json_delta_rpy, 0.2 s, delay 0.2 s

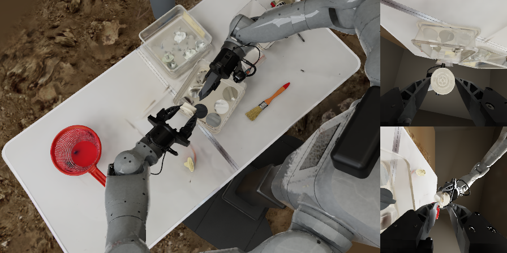R 355 -70 164, 0 100 -9, 0 9 100, 25. L 361 -5 156, -8 -94 -32, 99 -2 -17, 50. Camera 204 206 1060, 13 -19 -97, -82 -57 0

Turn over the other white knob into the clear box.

{"right": {"position": {"x": 0.0, "y": 1.6, "z": 0.3}, "grip": 0.33}, "left": {"position": {"x": 0.0, "y": -1.8, "z": 1.7}, "rotation": {"roll": -0.2, "pitch": -0.1, "yaw": -0.1}, "grip": 0.48}}
